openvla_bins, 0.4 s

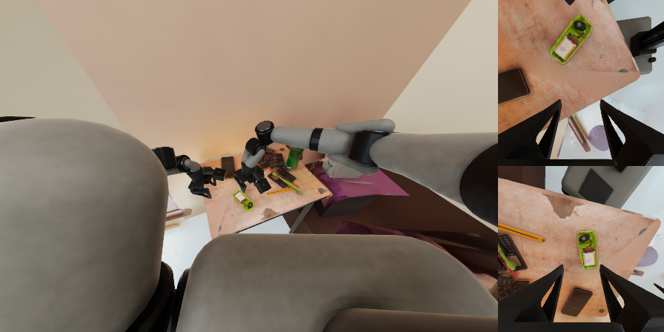R 1 90 592, 1 76 65, -83 36 -41, 59. L -160 104 595, 32 69 65, -14 71 -69, 62. Base. Camera 599, 2 -70 -72

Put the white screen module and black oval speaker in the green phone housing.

139 118 126 128 135 129 171 128 128 128 128 128 128 177 128 128 128
